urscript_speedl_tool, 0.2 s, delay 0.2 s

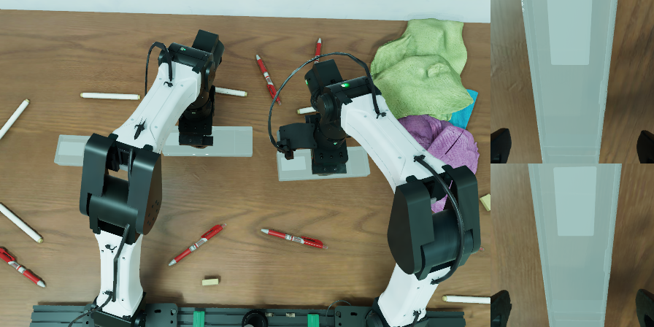R 179 842 307, 1 100 -2, -6 2 100, 83. L -80 841 367, 0 100 -1, 2 1 100, 83. Camera 930, 2 95 32, 100 -2 0

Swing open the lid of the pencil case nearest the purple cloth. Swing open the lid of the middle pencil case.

speedl(in_tool([0.000, 0.000, 0.000, 0.00, 0.00, 0.00]), a=5) # right
rq_move(23) # right
speedl(in_tool([0.001, -0.002, 0.000, 0.00, 0.00, 0.00]), a=5) # left
rq_move(23) # left
